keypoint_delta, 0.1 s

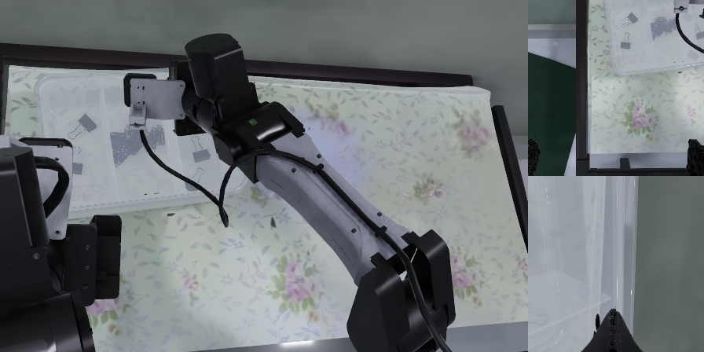R 97 772 416, -29 72 63, -13 -68 72, 0. L -47 552 124, -3 88 48, 100 0 7, 94. Camera 872, 27 90 33, 96 -29 0

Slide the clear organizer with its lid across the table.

R513515478518511492521514494 L500503501509495500509505502
